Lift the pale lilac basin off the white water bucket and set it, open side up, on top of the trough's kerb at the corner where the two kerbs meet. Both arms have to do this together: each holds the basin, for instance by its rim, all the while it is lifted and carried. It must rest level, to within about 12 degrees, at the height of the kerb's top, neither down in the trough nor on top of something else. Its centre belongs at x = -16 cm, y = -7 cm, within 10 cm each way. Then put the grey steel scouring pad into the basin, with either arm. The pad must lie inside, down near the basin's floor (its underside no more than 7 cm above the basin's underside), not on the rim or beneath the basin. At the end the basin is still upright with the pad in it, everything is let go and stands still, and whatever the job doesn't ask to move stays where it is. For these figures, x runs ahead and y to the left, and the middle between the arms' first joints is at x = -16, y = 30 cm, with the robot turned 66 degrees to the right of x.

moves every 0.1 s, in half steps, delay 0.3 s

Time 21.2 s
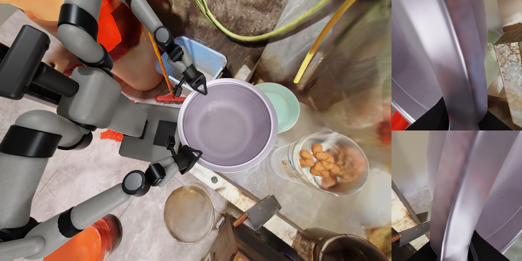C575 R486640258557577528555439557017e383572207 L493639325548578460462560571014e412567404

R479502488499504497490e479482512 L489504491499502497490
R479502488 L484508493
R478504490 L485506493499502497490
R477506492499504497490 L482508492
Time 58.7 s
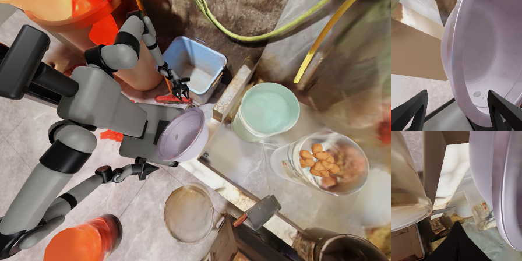C575 R420689242575566503529463588000e371584206 L455709355538525411439434456061e418613407

R466490531502486501500e494490504
R474490523500488500500e495492502
R486494511498492499500e497492501
R488500503e497494501
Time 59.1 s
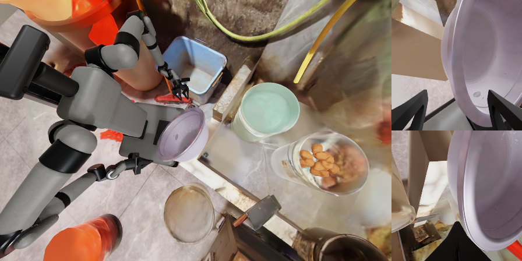C575 R412686252573567515518461590000e369582207 L455709355538525411439434456061e418613407

R491502500e499496502
R495502498
R501502494
R496504494
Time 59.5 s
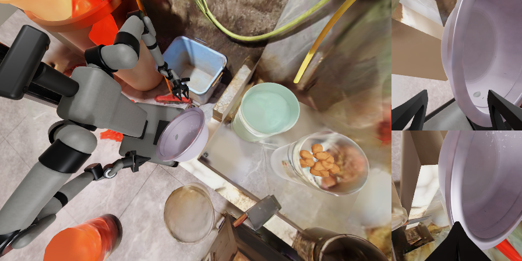C575 R410685255573566518513460591000e369581207 L455709355538525411439434456061e418613407

R496504494
R495504496
R497502497
hold
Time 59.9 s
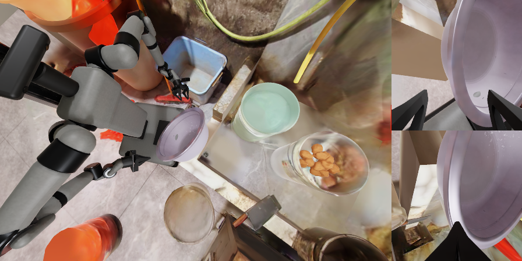C575 R410684255573566518513460591000e368581207 L455709355538525411439434456061e418613407

hold
hold
R498500499500498500540 L500500500500500500519
R500500500500500500540 L500500500500500500519
R500500500500500500540 L501500498500500500511
